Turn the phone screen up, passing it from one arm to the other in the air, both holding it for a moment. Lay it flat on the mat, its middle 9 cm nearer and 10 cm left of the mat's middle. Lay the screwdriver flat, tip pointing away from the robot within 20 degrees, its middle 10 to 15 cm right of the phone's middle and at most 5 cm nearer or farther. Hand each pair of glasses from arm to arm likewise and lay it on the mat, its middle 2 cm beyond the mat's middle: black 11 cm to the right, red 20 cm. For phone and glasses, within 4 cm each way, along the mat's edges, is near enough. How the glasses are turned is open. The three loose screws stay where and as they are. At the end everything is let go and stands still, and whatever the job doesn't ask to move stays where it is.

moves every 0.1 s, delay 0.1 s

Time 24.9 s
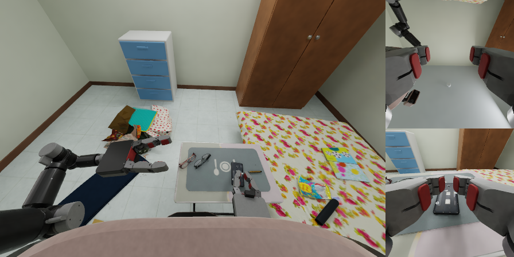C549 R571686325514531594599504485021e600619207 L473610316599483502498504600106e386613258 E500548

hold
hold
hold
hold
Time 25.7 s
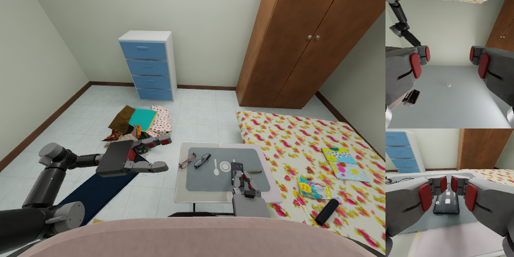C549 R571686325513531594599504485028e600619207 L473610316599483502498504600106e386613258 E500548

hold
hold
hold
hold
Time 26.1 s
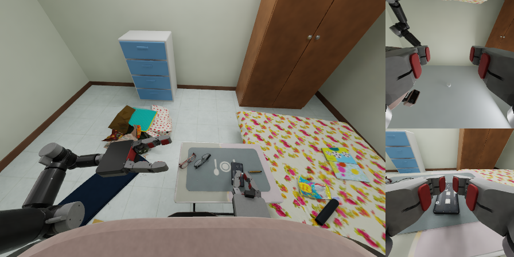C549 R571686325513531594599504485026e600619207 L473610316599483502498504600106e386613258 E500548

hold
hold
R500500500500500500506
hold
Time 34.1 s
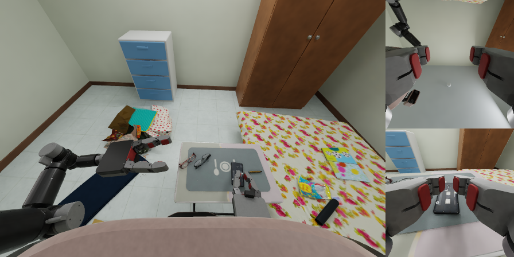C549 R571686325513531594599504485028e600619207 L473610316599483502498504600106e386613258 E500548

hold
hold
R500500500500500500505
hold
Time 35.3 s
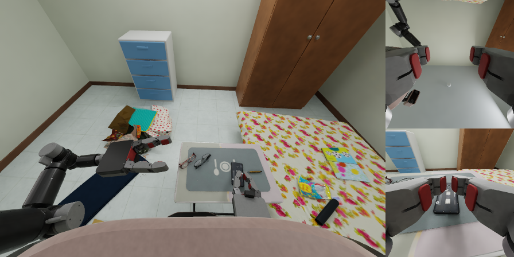C549 R570686325513531594599504485022e600619207 L473610316599483502498504600106e386613258 E500548

R500501500500500500505
hold
hold
R500500500500500500506
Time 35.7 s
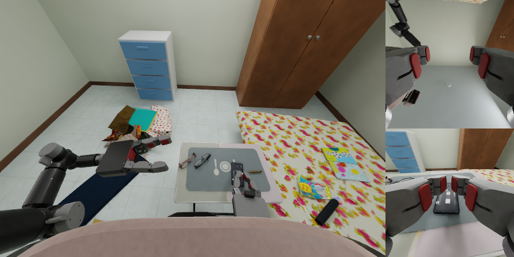C549 R570686324513531594599504485025e600619207 L473610316599483502498504600106e386613258 E500548

hold
hold
R500500500500500500505
hold
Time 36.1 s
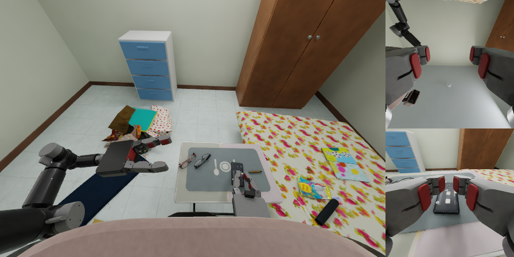C549 R570686324513531594599504485027e600619207 L473610316599483502498504600106e386613258 E500548

hold
hold
hold
hold
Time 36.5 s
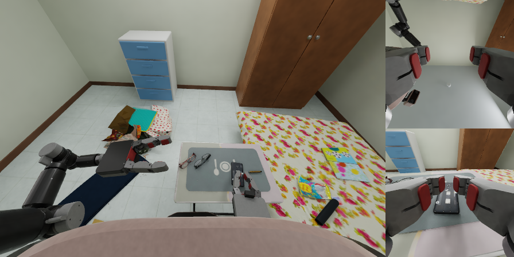C549 R570686324513531594599504485025e600619207 L473610316599483502498504600106e386613258 E500548

hold
R500501500500500500506
hold
hold
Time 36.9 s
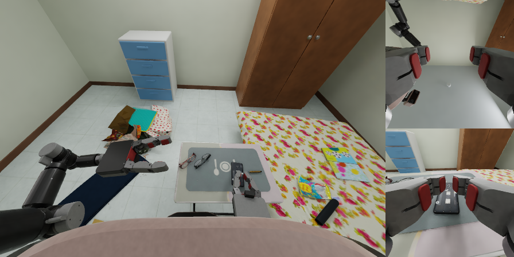C549 R570686324513531594599504485020e600619207 L473610316599483502498504600106e386613258 E500548

R500500500500500500506
hold
hold
hold
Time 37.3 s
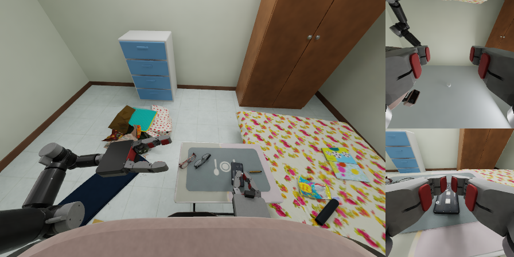C549 R570686324513531594599504485023e600619207 L473610316599483502498504600106e386613258 E500548

hold
hold
hold
R500500500500500500506
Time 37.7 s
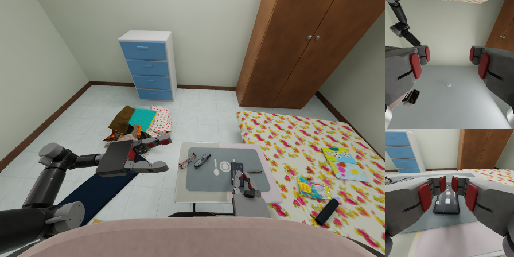C549 R570686324513531594599504485028e600619207 L473610316599483502498504600106e386613258 E500548

hold
hold
R500501500500500500507
hold
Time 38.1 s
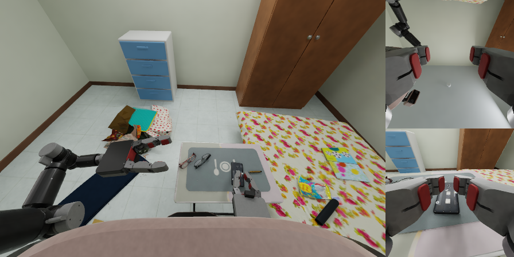C549 R570686324513531594599504485027e600619207 L473610316599483502498504600106e386613258 E500548

hold
hold
hold
hold
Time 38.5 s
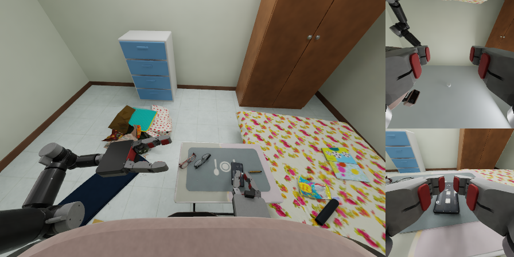C549 R570687324513532594599503485025e600619207 L473610316599483502498504600106e386613258 E500548

hold
R500500500500500500505
hold
hold
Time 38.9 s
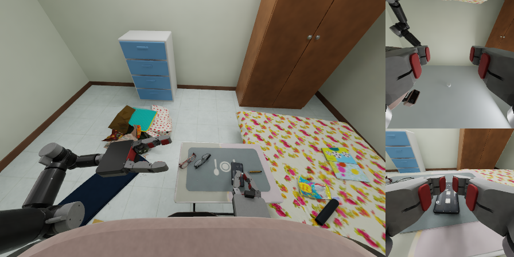C549 R570687324513532594599503485022e600619207 L473610316599483502498504600106e386613258 E500548

R500500500500500500506
hold
hold
hold
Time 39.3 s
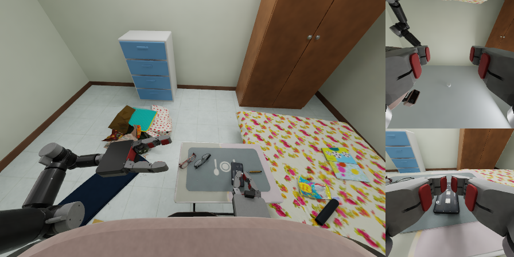C549 R570687324513532594599503485026e600619207 L473610316599483502498504600106e386613258 E500548

R500501499500501500512
R500502500500501500510
R499503500500500500524
R499504500500500500530
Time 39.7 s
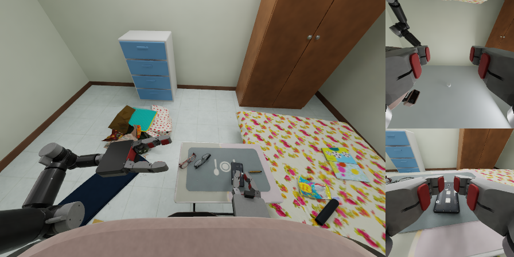C549 R570687324514532594599503485040e599619207 L473610316599483502498504600106e386613258 E500548

R498506501500500500529
R498507501500500500522
R498508501500500499527
R498508501500500499519
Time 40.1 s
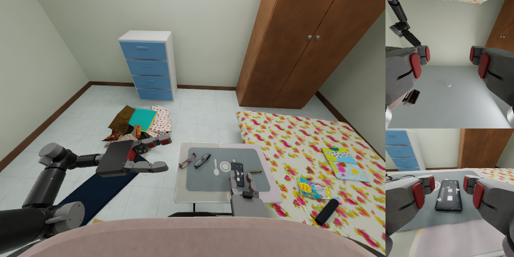C549 R569690324513532594599504485085e598620209 L473610316599483502498504600106e386613258 E500548

R498511501500500500507
R499514500
R499513501
R499513501
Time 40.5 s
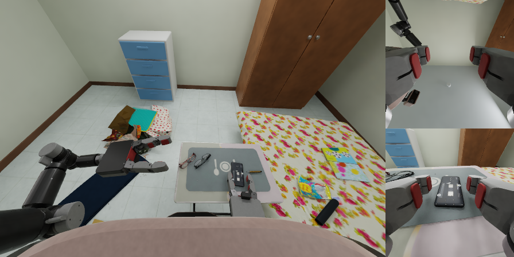C549 R568695324513532594599503485097e596621214 L473610316599483502498504600106e386613258 E500548

R500509500
R500506500
R500503500
hold
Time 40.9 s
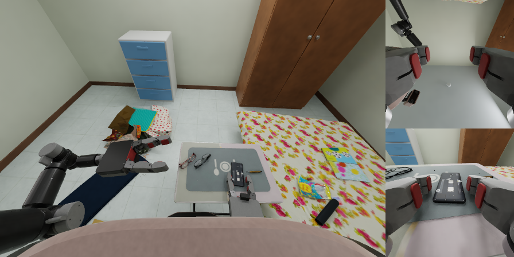C549 R568699324513532594599503485097e594622217 L473610316599483502498504600106e386613258 E500548

hold
hold
R500500502500501500492
R500501503500501500492
R500502502
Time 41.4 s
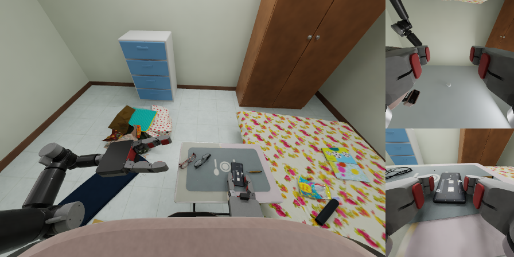C549 R568698325513532594599503485087e593622218 L473610316599483502498504600106e386613258 E500548

R500502500500500500496
R500502500500500500495
R500502500
hold
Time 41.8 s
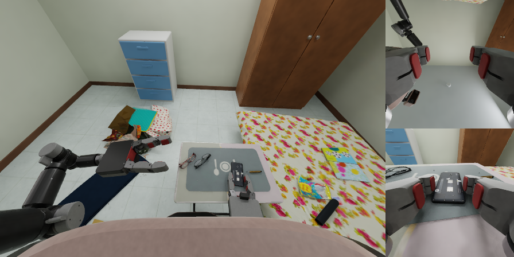C549 R568699325514532594599503485080e593622219 L473610316599483502498504600106e386613258 E500548

R500501500500500500495
R500501500500500500491
R500501501
R501501502
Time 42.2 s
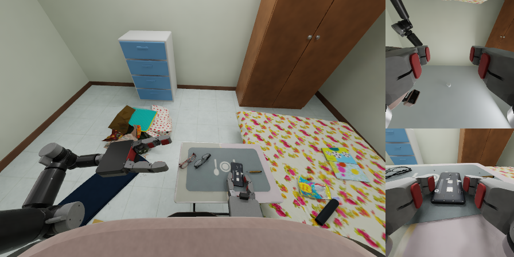C549 R568699325513531594599503485072e592622220 L473610316599483502498504600106e386613258 E500548

R501501503500500500496
R500501504500500500493
R501501503
R501501503500500500505
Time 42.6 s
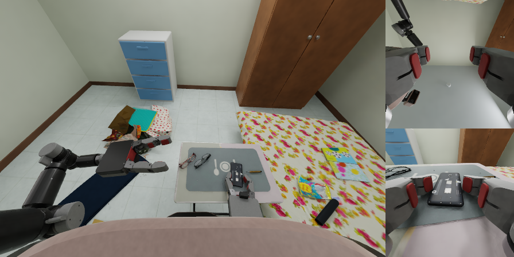C549 R568699327513532594599503485063e592622221 L473610316599483502498504600106e386613258 E500548

R500501503500500500494
R501501502500500500476
R501500501500500500479
R500500501500500500479
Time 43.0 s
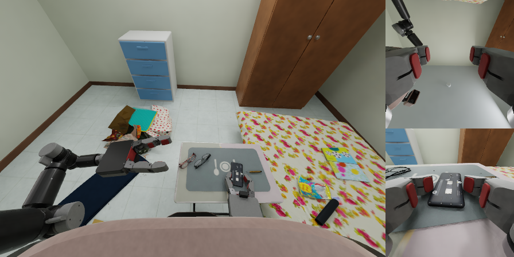C549 R568699328513532594599503485059e592623221 L473610316599483502499504600106e386613258 E500548

R500501500500500500479
hold
hold
R500499500
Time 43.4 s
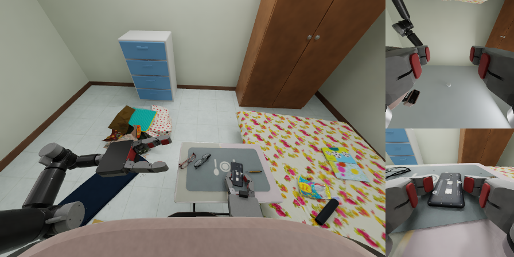C549 R568699328513531594599503485059e592623221 L473610316599483502498504600106e386613258 E500548

R500498500
R500495500
R500491500
R501488500
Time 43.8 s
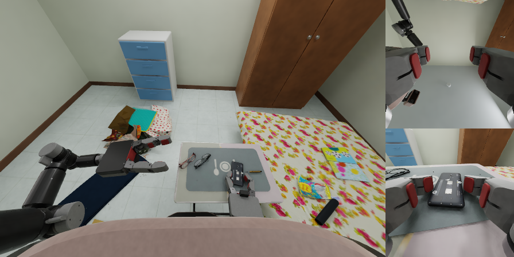C549 R569698328514532594599503484059e593622220 L473610316599483502498504600106e386613258 E500548

R500487500
R500490499
R500493499
R500496500
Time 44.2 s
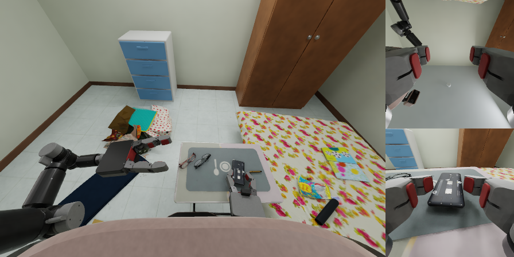C549 R569693328514531594599503484059e596622215 L473610316599483502498504600106e386613258 E500548

hold
hold
hold
R499499502500498499490
R498497504
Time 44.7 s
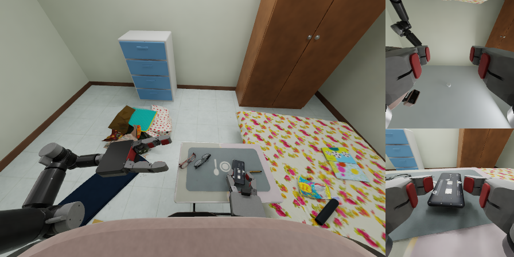C549 R569693329513531594599503485059e598621214 L473610316599483502498504600106e386613258 E500548

R496493509500495499490
R493491513499491499490
R492486518499488498490
R489483522499486497490
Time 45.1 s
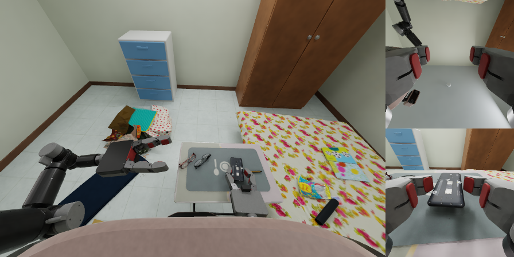C549 R566689334502533594600501497059e607620214 L473610316599483502498504600106e386613258 E500548

R487478526498483497490
R485474528498481497490
R482469527499481498490
R480468526498482499490
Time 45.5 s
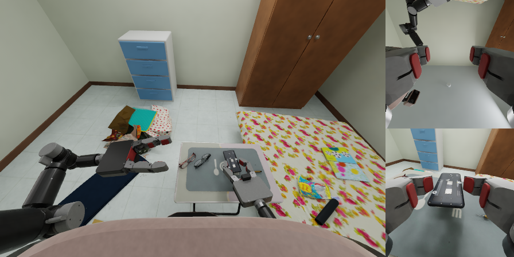C549 R558680344478537590597498525059e622618218 L473610316599483502499504600106e386613258 E500548

R478468523498485500490
R475467520498487501490
R475468519498489502490
R477468519499490503490
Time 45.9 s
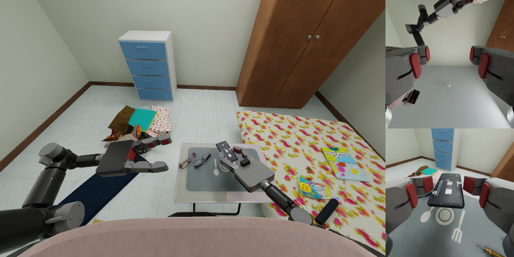C549 R549667354461540583590499543059e632614228 L473610316599483502499504600106e386613258 E500548

R483471519499492503490
R489472521500493503490
R496473521500493503490
R504474521500494503490
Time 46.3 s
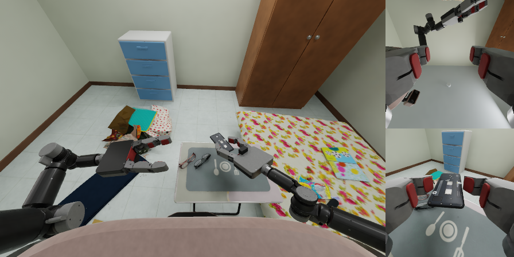C549 R543655362449539577584504554059e639609241 L473610316599483502498504600106e386613258 E500548

R509474515501494504490
R512474509502493504490
R511476499502492504490
R508477491501492504490
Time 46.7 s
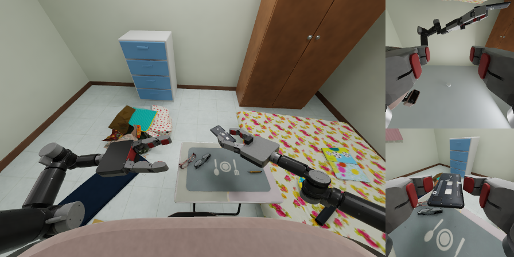C549 R546644365438533571577509563059e645603243 L473610316599483502498504600106e386613258 E500548

R500478480501491504490
R493477471502490504490
R486479465502490504490
R481480463502490504490
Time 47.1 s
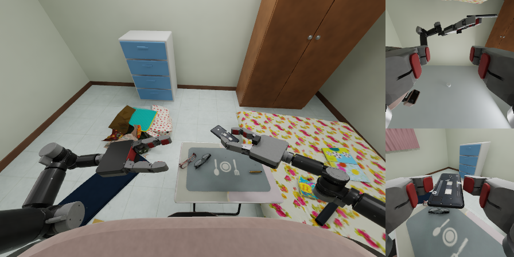C549 R544635356428529563568511572059e647601238 L473610316599483502499504600106e386613258 E500548

R478481462502488503490 L501500500
R477480463503487503490 L503500500501499499500
R478478466503485504490 L507499499
R478476468503483504490 L510499499501499498500
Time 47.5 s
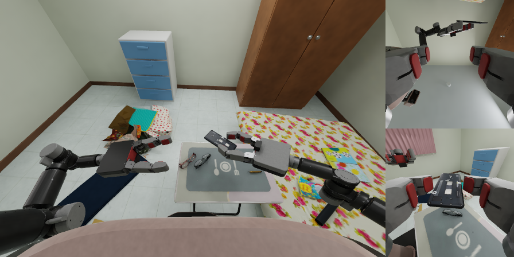C549 R533625337414521546549513586059e649599237 L475610316598482503498503600106e388614257 E500548

R479474473504481503490 L513498499502499497500
R478473474504480503490 L515497499502499497500
R479471478504479503490 L515497498502499497500
R479471479505477503490 L516498498502498497500
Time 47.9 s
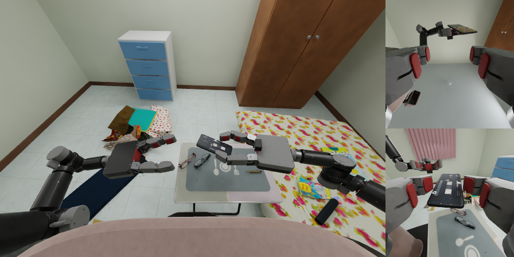C549 R524614326403515519521509597059e648596251 L480609316597478504496501600106e392615255 E500548

R482473484505480503490 L516498499502498497500
R485476487503483503490 L515497498503499497500
R487481490502486502490 L513497498502499498500
R489485493503489501490 L511498499501499498500
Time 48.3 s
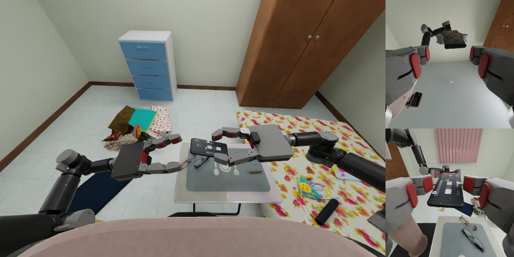C549 R518605319401511494494505600059e642592268 L487608315596474506493497600106e396617254 E500548

R493490494502492501490 L508499500
R495493496501495501490 L505499500
R497497498 L502500499
hold
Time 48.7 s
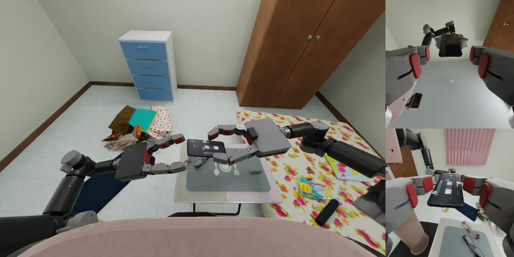C549 R515601317401510486486503599059e638589275 L489607315596473506493497600106e399617253 E500548

hold
hold
L504500501
L507500501
L513499501
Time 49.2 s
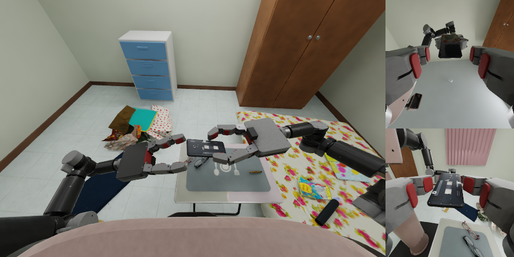C549 R515602317401510486486503599059e638589276 L490607315596473506493497600106e400617253 E500548

L518499501500499499500
L521499501499499499494
L523499501499500499494
L518498501
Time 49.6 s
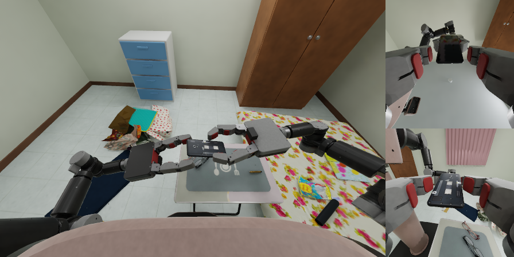C549 R515602317401510486486503599059e638589276 L499607316596472507492498600101e404617252 E500548

L513498501
L508498501
L505498500
L502500500
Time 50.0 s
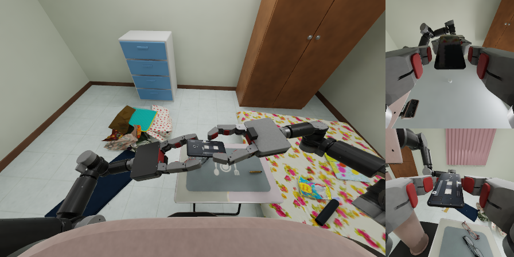C549 R515602317401510486486503599059e638589276 L503606316596471507492498600100e407617252 E500548

hold
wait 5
L500500500499500500476
L501500500499500500477
L503499500500500500492
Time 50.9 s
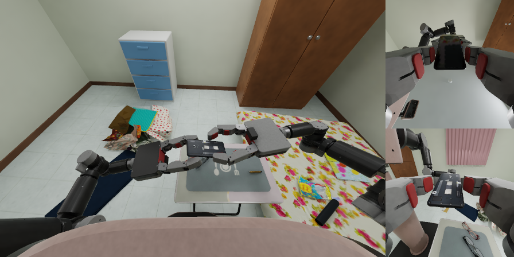C549 R515602317402510486486503599059e638589276 L503606316596472506493498600073e407617252 E500548

L504499500500500500494
L504499500500500500496
L503499501
L502499500
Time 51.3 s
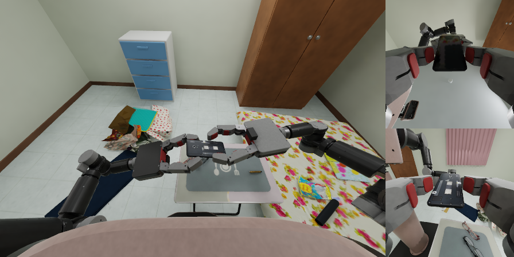C549 R515602317402510485486503599059e638589276 L505605316596471506493498600061e408617252 E500548

hold
L500500500500500500475
L501500501500500500475
L501500501500500500475
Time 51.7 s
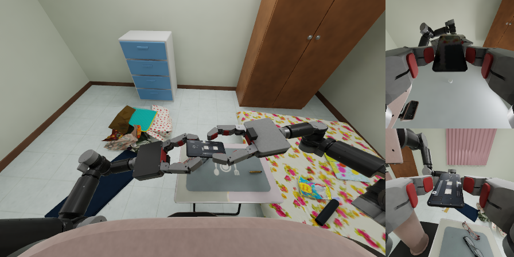C549 R515602317402510486486503599059e638589276 L505605316596472506493498600061e408617252 E500548

Le495502497
Le495502497
hold
hold
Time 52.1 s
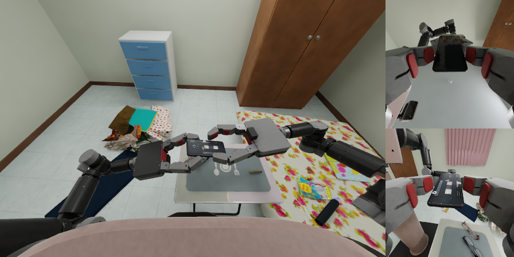C549 R515602317401510486486503599058e638589276 L505605316596471507493498600061e408617252 E500548

hold
hold
R504500501500500500532
R507499502500500500532
R506500501500500500540
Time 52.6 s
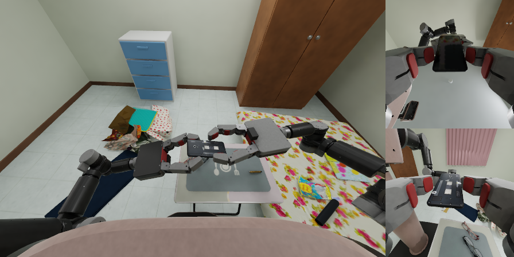C549 R516601317402510485486503599069e638589276 L506605316596471506493497600061e408617253 E500548

R503500500500500500524
R505500501500500500520
R509500501500500500508 L500500500
R518500503
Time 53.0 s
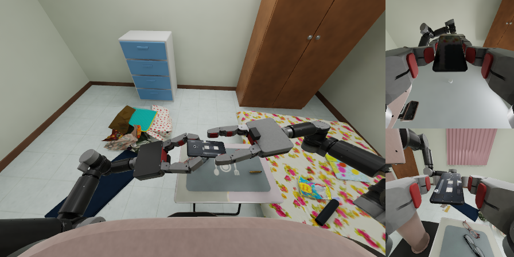C549 R518602317402510485485504599104e639588275 L506605316596472506493497600061e407617253 E500548

R526500505 L500500500
R532505513498505500505 L498500500
R534509520497510500505 L497501499
R532515528494516501500 L496503499503500502490
